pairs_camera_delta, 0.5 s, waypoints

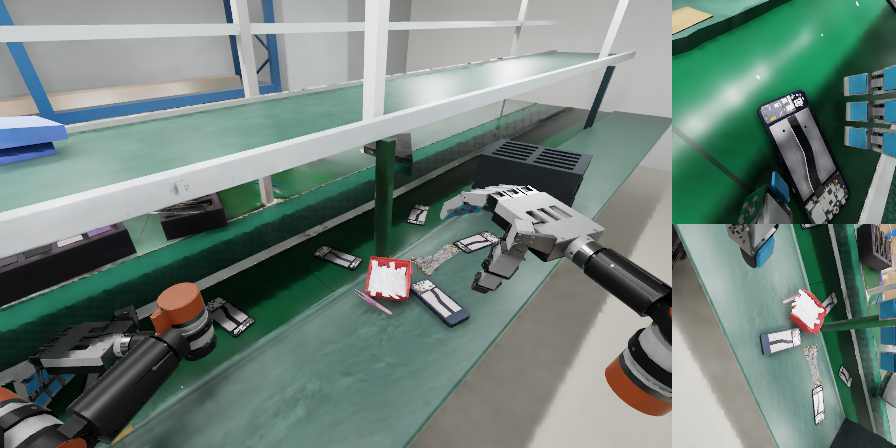R 268 69 599, -13 75 65, -25 61 -76, 141, tips -101 -33 150, -163 -199 128, -135 -219 125, -105 -237 123. L -513 328 705, -3 91 40, -87 17 -46, 90, tips -102 50 143, -125 156 144, -98 174 142, -67 186 140. Base. Camera 649, -2 -85 -52

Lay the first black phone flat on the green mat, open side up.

R: position x=+0 y=+0 z=+0 rotation rx=-0.1 ry=+0.0 rz=-0.1 grip=+1 thumb thumb_x=+0 thumb_y=-1 thumb_z=+0 index index_x=+0 index_y=+0 index_z=+0 middle middle_x=+0 middle_y=+0 middle_z=+0 ring ring_x=+0 ring_y=+0 ring_z=+0 | L: position x=+1 y=+3 z=+1 rotation rx=-0.1 ry=-0.3 rz=-0.2 grip=-9 thumb thumb_x=+0 thumb_y=+3 thumb_z=-1 index index_x=+7 index_y=-10 index_z=+0 middle middle_x=+7 middle_y=-11 middle_z=+0 ring ring_x=+6 ring_y=-11 ring_z=-1 | base forward=+0 left=+0 turn_left=+0.0
